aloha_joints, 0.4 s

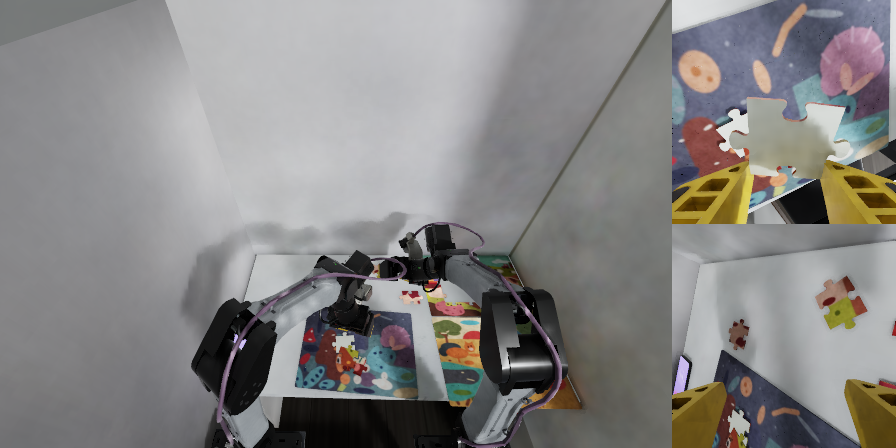R joints 4 102 69 -28 -36 5, 406 -103 110, 35 62 -70, 27 -79 -56, 81. L joints -36 98 72 -57 12 -17, 247 7 91, -2 -23 -97, -35 -91 23, 44. Camera -97 28 821, 71 4 -71, 3 -100 -3
[-0.634, 1.713, 1.264, -1.002, 0.203, -0.291, 0.47, 0.072, 1.779, 1.203, -0.481, -0.632, 0.091, 0.85]

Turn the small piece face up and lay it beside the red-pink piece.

[-0.405, 1.486, 1.010, -0.542, 0.568, 0.358, 0.35, -0.067, 1.520, 0.986, -0.381, -1.203, 0.848, 0.86]
